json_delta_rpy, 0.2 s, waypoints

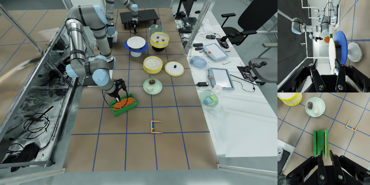R 273 -749 252, 15 9 -98, 44 -90 -1, 30. L 390 171 206, 1 -100 0, 0 0 -100, 67. Camera 424 -1125 998, 0 49 -87, 100 -1 -1

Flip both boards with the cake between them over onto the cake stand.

{"right": {"position": {"x": 0.0, "y": -0.1, "z": 0.0}}, "left": {"position": {"x": 1.9, "y": 0.4, "z": -0.8}, "rotation": {"roll": 0.0, "pitch": 0.0, "yaw": -0.1}, "grip": 0.77}}
